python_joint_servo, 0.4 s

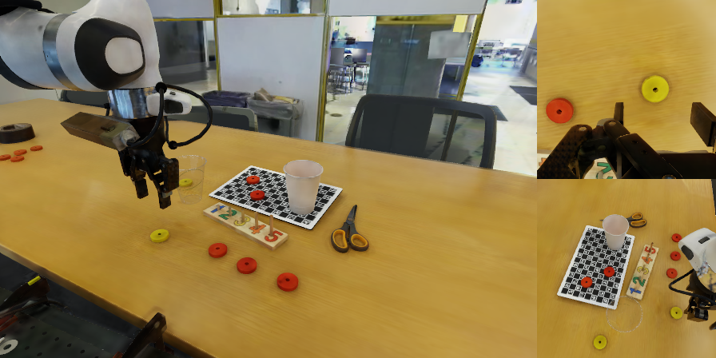R joints 4 1 3 -155 0 157 17, 401 52 104, -1 2 -100, 18 98 1, 64. Camera -3 -359 407, 83 34 -44, 38 -92 0
arm.servo_j([0.063, 0.021, 0.053, -2.712, -0.003, 2.742, 0.300])
arm.gripper.move(0.064)

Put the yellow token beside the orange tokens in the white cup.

arm.servo_j([0.128, 0.323, 0.007, -2.644, -0.119, 2.979, 0.460])
